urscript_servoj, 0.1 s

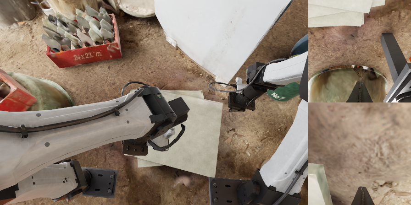R joints -11 134 68 -30 -5 -3, 326 -299 85, -9 11 -99, -16 -98 -10, 0. L joints -56 93 57 -73 -9 32, 128 106 276, -5 35 -93, -100 -2 5, 0. Camera 53 11 776, 38 6 -92, 7 -100 -3
servoj([-0.1940, 2.3455, 1.1812, -0.5212, -0.0914, -0.0486]) # right
rq_move(255) # right
servoj([-0.9810, 1.6283, 0.9980, -1.2689, -0.1528, 0.5524]) # left
rq_move(255) # left

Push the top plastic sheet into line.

servoj([-0.1798, 2.4118, 1.2005, -0.4650, -0.1156, -0.0025]) # right
servoj([-1.2197, 1.7745, 0.9313, -1.1492, -0.2008, 0.5895]) # left
